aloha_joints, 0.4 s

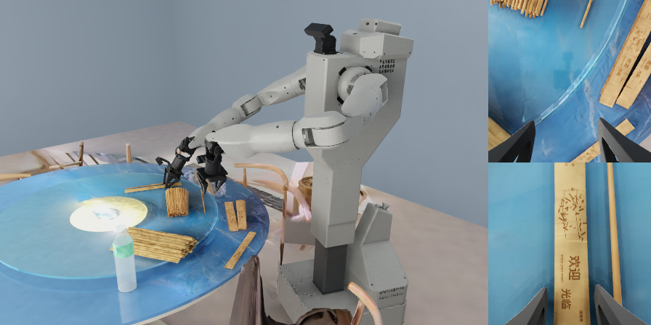R joints -51 -45 71 73 -92 -35 -29, 746 -295 47, 55 3 -84, 4 -100 -1, 40. L joints 81 47 -96 -88 30 45 54, 637 156 189, 5 -25 -97, -98 -20 0, 53. Torso joints -307. Base. Camera 1005 1731 891, -29 -89 -34, -95 31 0
[1.410, 0.816, -1.678, -1.542, 0.530, 0.783, 0.940, 0.59, -0.896, -0.785, 1.247, 1.269, -1.607, -0.602, -0.498, 0.44, -0.307, 0.000, 0.000, 0.000]

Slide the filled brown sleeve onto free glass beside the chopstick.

[1.414, 0.818, -1.687, -1.542, 0.511, 0.771, 0.959, 0.53, -0.896, -0.787, 1.247, 1.284, -1.616, -0.608, -0.505, 0.44, -0.307, 0.000, 0.000, 0.000]
